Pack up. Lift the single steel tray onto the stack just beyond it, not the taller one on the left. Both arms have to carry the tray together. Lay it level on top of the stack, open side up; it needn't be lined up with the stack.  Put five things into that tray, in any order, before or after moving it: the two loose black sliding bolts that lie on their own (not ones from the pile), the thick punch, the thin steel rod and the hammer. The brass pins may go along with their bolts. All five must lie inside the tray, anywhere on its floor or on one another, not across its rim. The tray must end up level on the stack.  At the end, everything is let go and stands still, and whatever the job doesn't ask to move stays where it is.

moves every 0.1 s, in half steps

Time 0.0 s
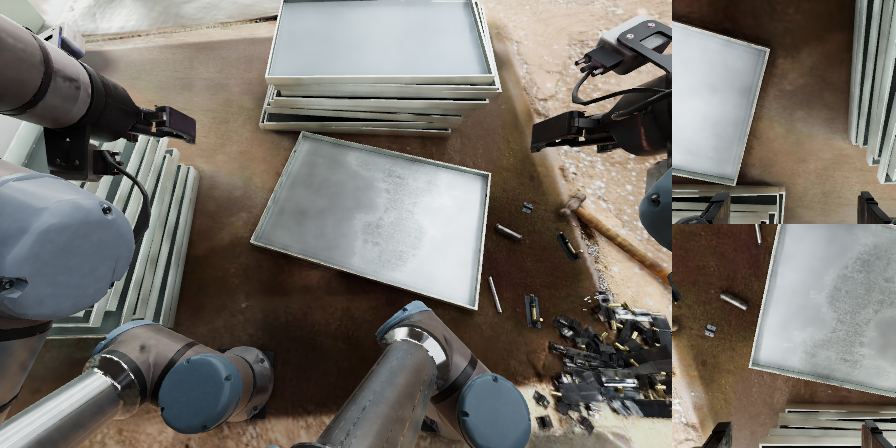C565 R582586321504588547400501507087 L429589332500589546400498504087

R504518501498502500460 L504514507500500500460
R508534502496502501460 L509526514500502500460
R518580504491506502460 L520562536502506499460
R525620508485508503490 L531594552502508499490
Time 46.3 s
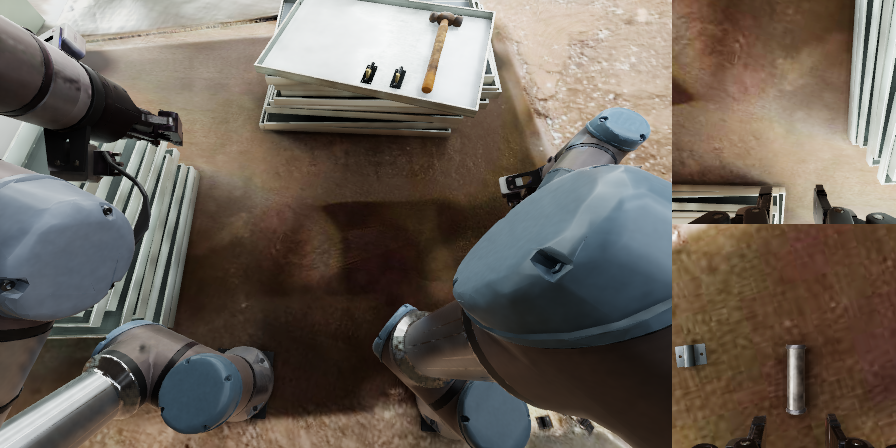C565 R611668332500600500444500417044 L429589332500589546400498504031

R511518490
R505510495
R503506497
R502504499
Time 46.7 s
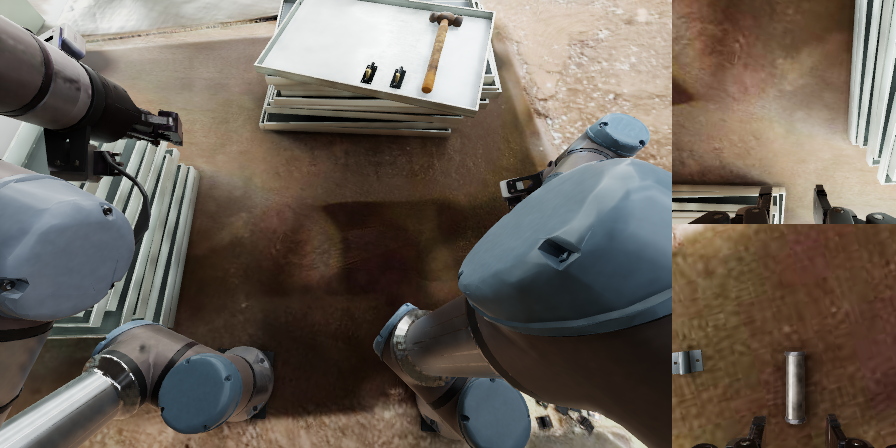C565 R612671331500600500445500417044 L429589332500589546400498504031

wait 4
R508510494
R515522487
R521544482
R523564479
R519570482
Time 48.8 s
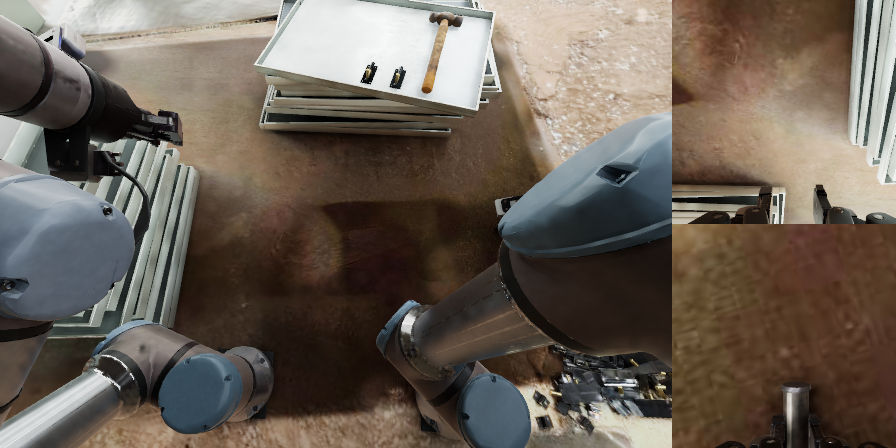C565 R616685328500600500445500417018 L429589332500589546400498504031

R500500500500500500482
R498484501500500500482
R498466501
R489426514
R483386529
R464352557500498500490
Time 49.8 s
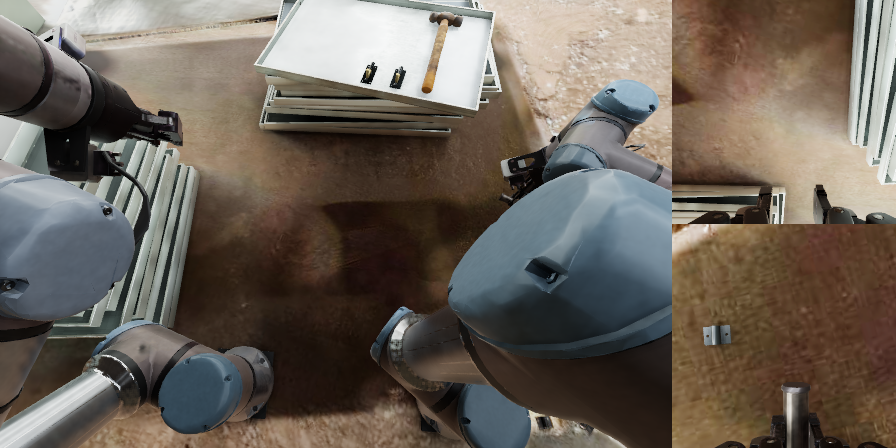C565 R608658340499600499448499415018 L429589332500589546400498504031

R410324639500482498490
R406330646500480498490
R404338654500480500490
R402350662500480500490
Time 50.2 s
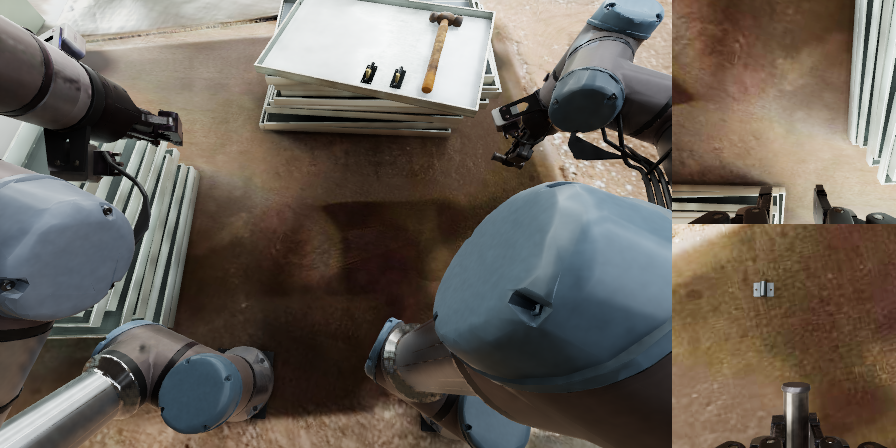C565 R598638357500600500455500411018 L429589332500589546400498504031

R400360670500480500490
R400384682500480500490
R399404692500482500490
R405444695500484500490
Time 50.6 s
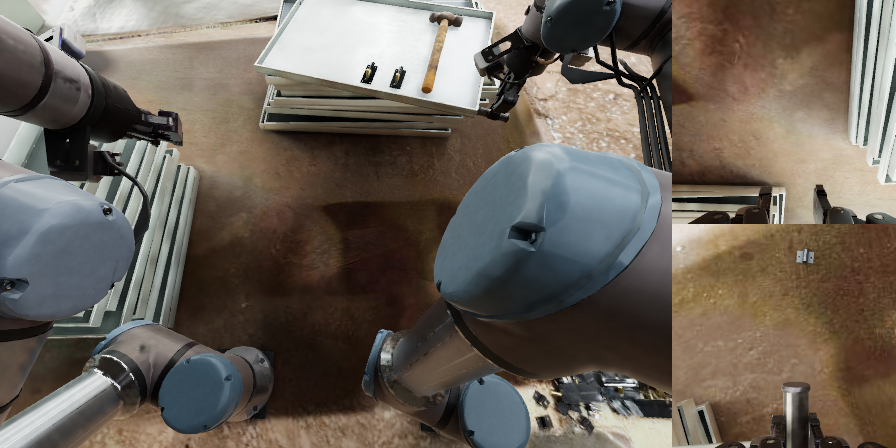C565 R587624379500600499462499407018 L429589332500589546400498504031

R408478696502486500490
R423516669502490500490
R437544643502494500490
R455556604
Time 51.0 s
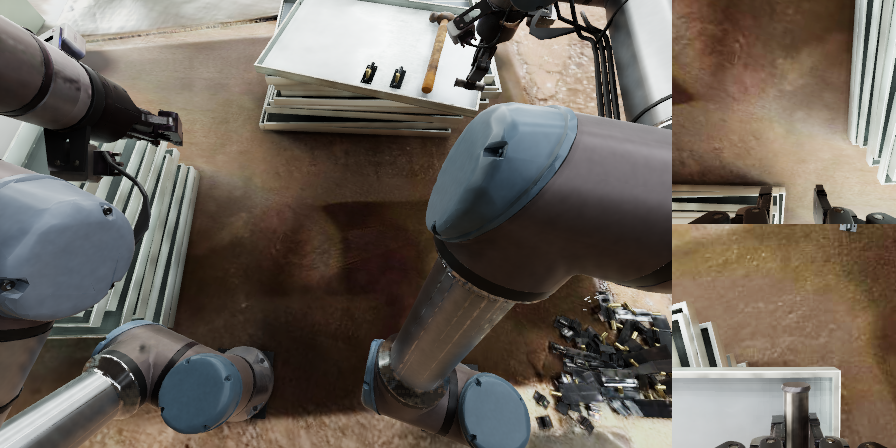C565 R578623398500600500467500406018 L429589332500589546400498504031

R468560573
R479552546
R487544528
R492534517
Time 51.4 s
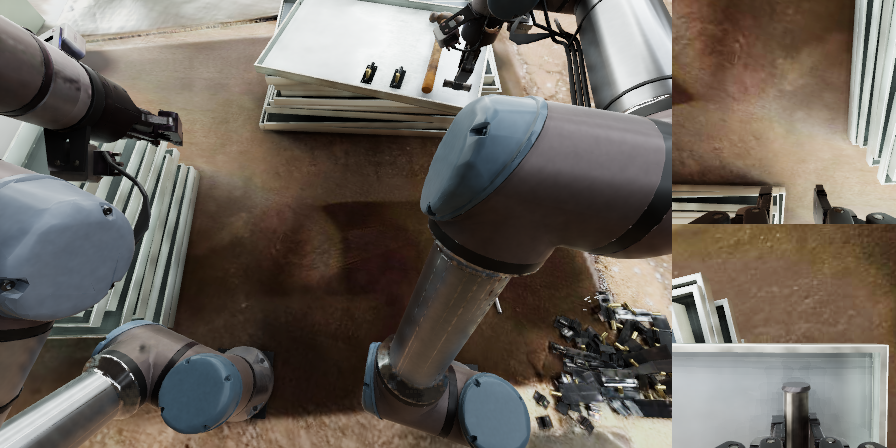C565 R575630407500600500467500405018 L429589332500589546400498504031

R494526509
R495520505500500500520
R496514501500500500520
R498508501500500500520
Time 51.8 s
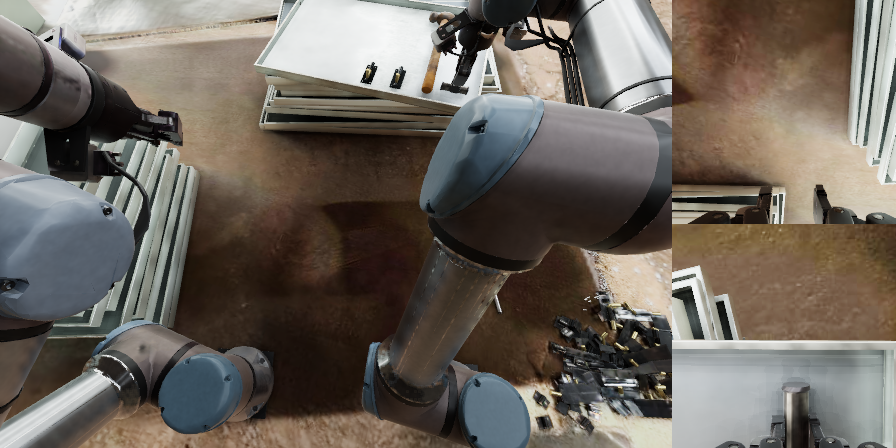C565 R574633408500600500467500405018 L429589332500589546400498504031

R498504500500500500520
R498502500500500500519
R498500500500500500505
hold
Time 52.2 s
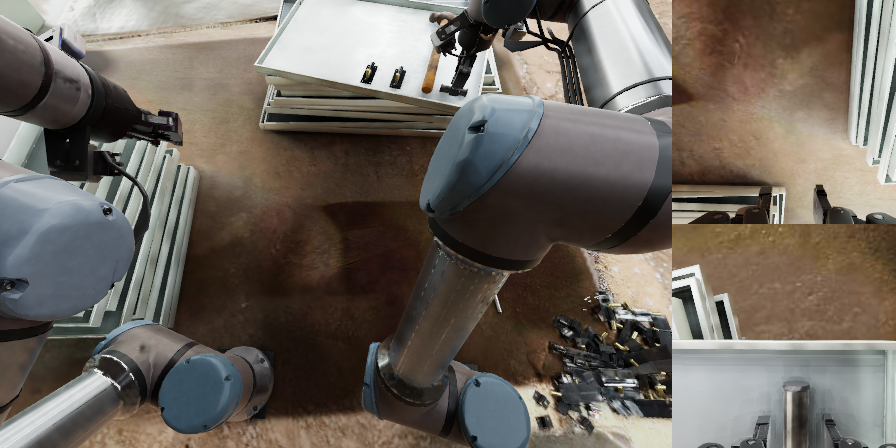C565 R574634408500600500467500405038 L429589332500589546400498504031

hold
R499482498
R499466496
R504438464
R510412432
R520416379500512500500
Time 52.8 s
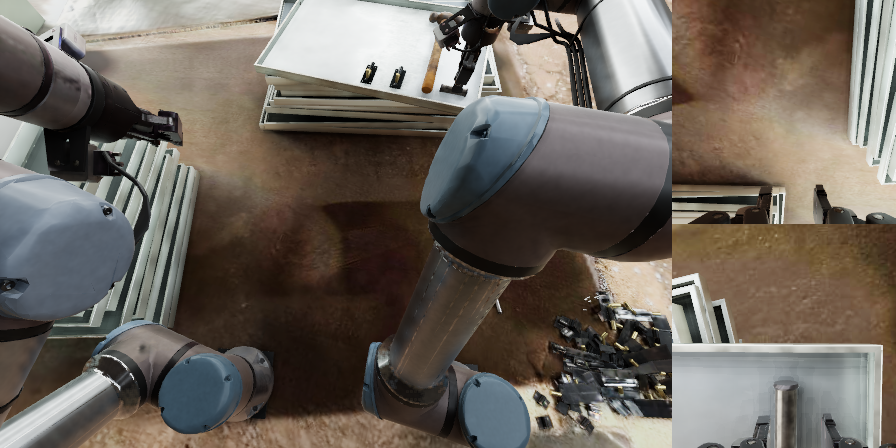C565 R575628404500600500467500406038 L429589332500589546400498504031

R526432336500524500500
R532466302500542500500
R536494285500556500500
R538526277500568500500
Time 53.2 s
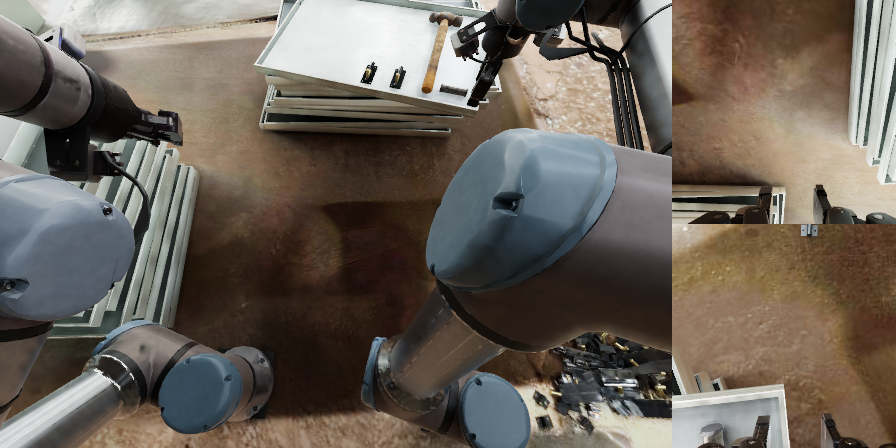C565 R578622386500600500457500410038 L429589332500589546400498504031

R539548275500576500500
R538568277500582500500
R540582279500586500500
R539592283500590500500
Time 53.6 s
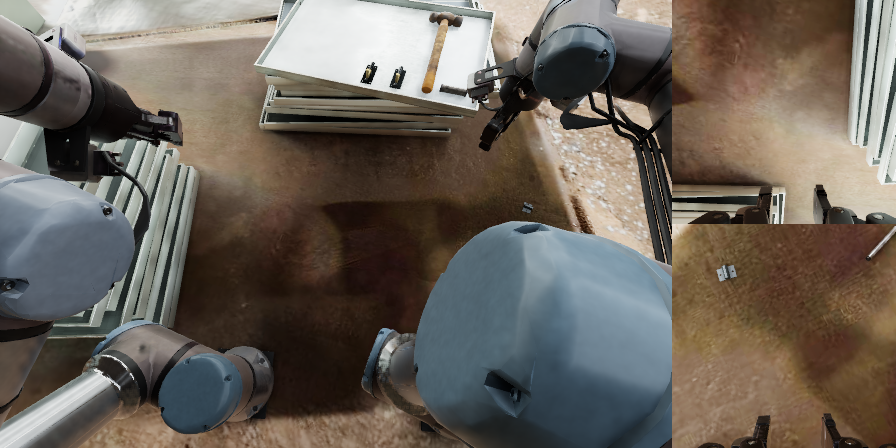C565 R584630356500600499428499431038 L429589332500589546400498504031

R538600287502590500500
R537608291502590500500
R539612293502588500500
R538618295500582500500
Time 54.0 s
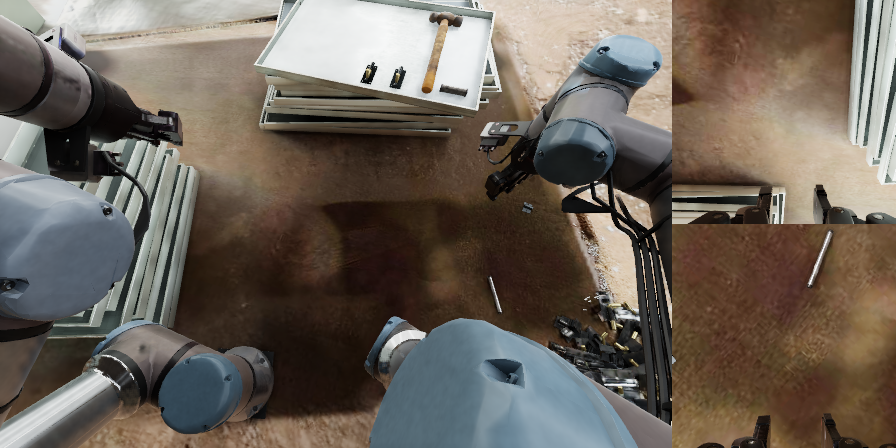C565 R589643330499600500407499462038 L429589332500589546400498504031

R538622297500576500500
R536622305500562500500
R534620313500550498500
R530612339500534498500
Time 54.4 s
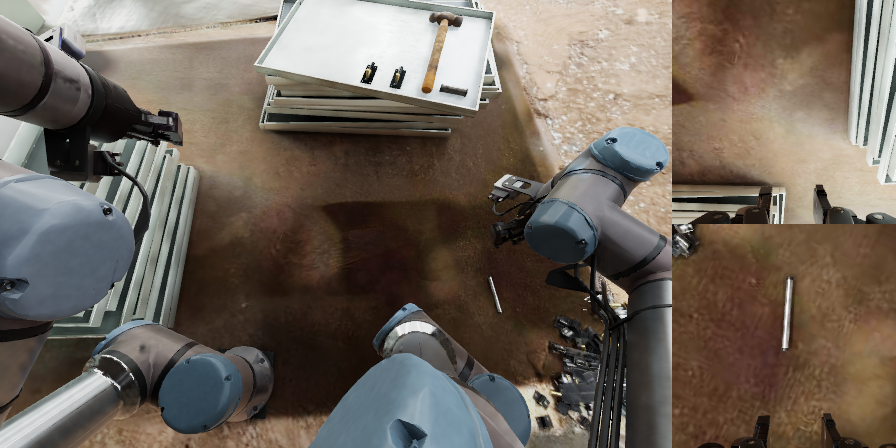C565 R594657307499600500401499489038 L429589332500589546400498504031

R525602360500520498500
R518586397500510500500
R514570425
R507548454
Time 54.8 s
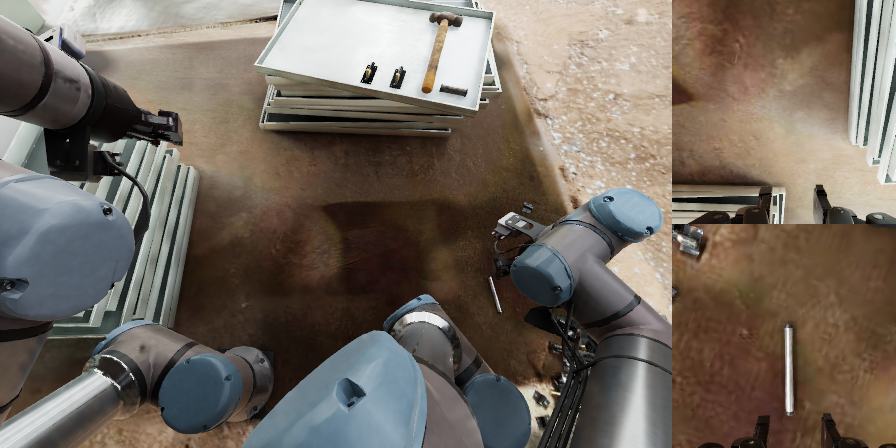C565 R596667294500600500400500495038 L429589332500589546400498504031

R504528474
R501514488
R501506494
hold
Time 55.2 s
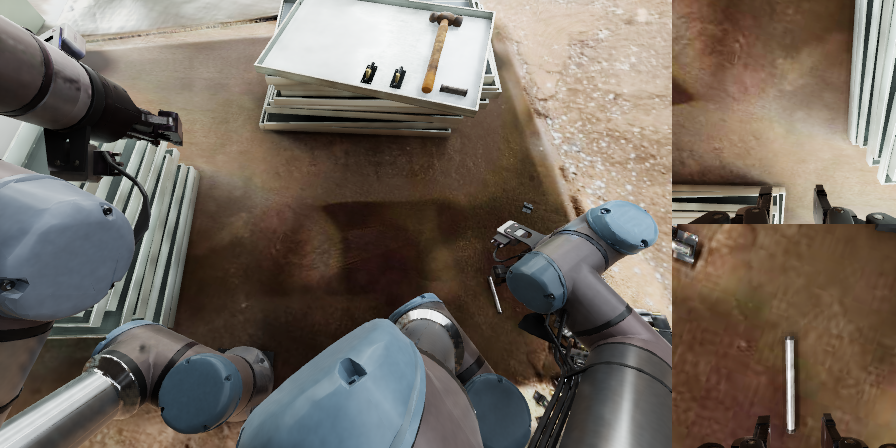C565 R597671290499600500400499495038 L429589332500589546400498504031

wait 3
R500510490
R503522480
R503544472500498500500
R503564468500496500500
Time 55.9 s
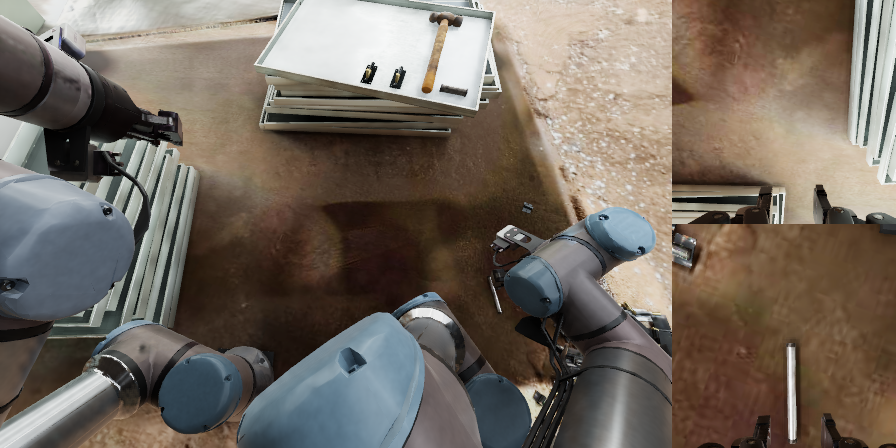C565 R597673289500600500400500495038 L429589332500589546400498504031

R502570474
R501568480
R499558487
R500546492
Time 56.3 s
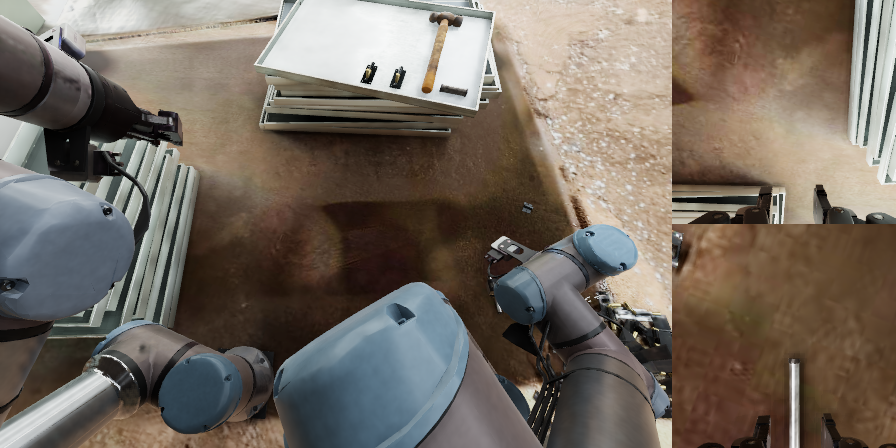C565 R597681286500600500400500494038 L429589332500589546400498504031

R499536496
R500528498
R500520500500500500462
R500514500500500500462
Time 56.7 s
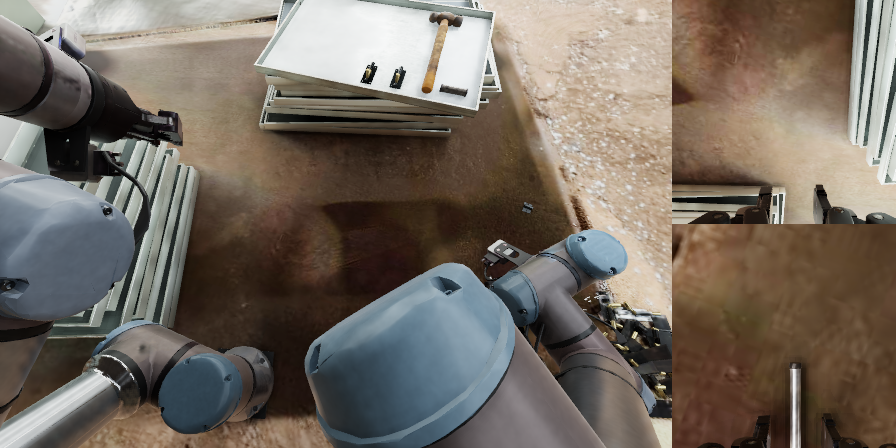C565 R597685285500600500400500494038 L429589332500589546400498504031

R500508500500500500462
R498506500
R498504500500500500470
R498502500500500500484
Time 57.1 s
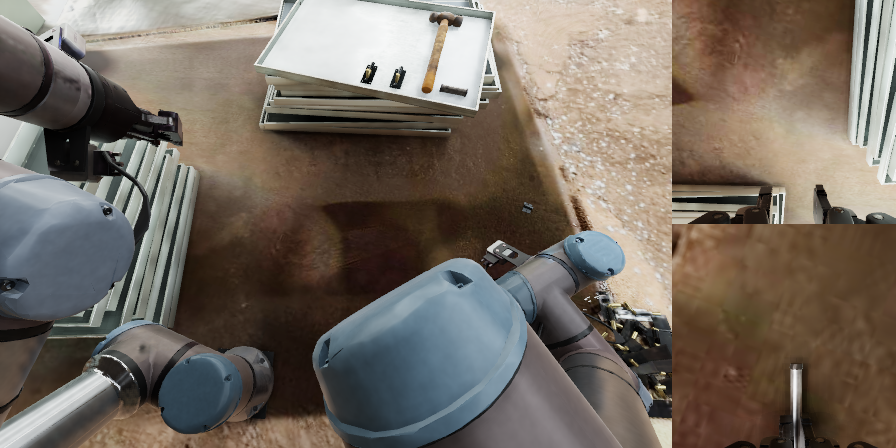C565 R598686285500600500400500494008 L429589332500589546400498504031

R498502500500500500492
R498502500500500500492
R498486501500500500492
R497470503
R496434524
